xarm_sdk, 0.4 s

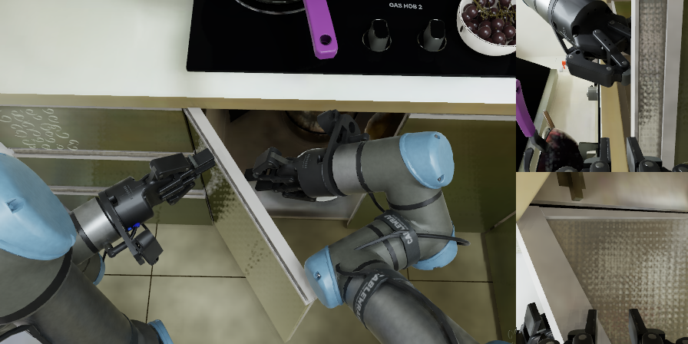R 391 -18 -68, 17 75 -64, -18 -61 -77, 30. L 402 65 -17, 58 -82 -1, 0 1 -100, 18. Camera 61 -30 694, 41 1 -91, 3 -100 0
right.set_servo_cartesian([391.2, -17.7, -68.3, -129.6, 1.9, -14.1])
right.set_gripper_position(291)
left.set_servo_cartesian([401.9, 65.4, -17.2, -90.7, 0.1, -144.8])
left.set_gripper_position(174)

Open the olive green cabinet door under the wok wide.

right.set_servo_cartesian([378.0, 1.0, -70.7, -121.9, 2.2, -14.0])
right.set_gripper_position(293)
left.set_servo_cartesian([397.5, 76.3, -3.6, -90.7, 0.1, -150.7])
